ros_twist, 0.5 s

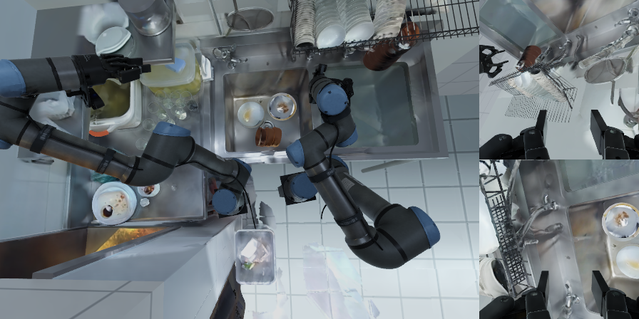R 390 -280 793, 59 -15 -79, -73 32 -61, 42. L 427 266 1069, 30 -73 -61, 77 56 -30, 43. Camera -7 1 1660, 17 7 -98, -19 -98 -10

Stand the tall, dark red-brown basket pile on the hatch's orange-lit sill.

right_twist: {linear: {x: 0.048, y: -0.041, z: -0.037}, angular: {x: 0.18, y: -0.09, z: -0.30}}
right_gripper: {position: 0.043}
left_twist: {linear: {x: 0.000, y: 0.000, z: 0.000}, angular: {x: 0.00, y: 0.00, z: 0.00}}
left_gripper: {position: 0.043}
